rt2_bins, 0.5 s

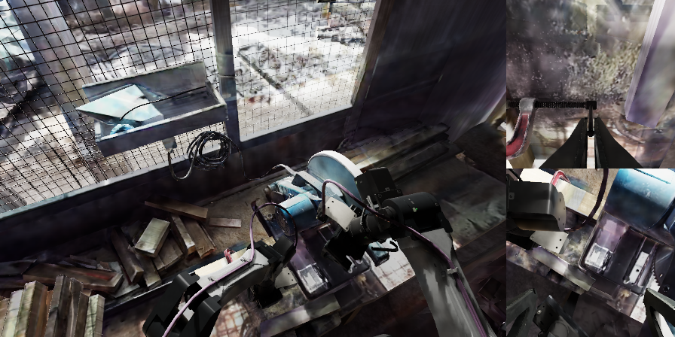R 223 -152 320, 32 33 -89, 72 -69 0, 90. L 195 26 72, -1 2 -100, -94 -35 0, 5. Camera -90 59 908, 70 -4 -71, -9 -100 -3

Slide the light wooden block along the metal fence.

0 126 170 100 109 146 170 0 125 139 127 86 111 129 249
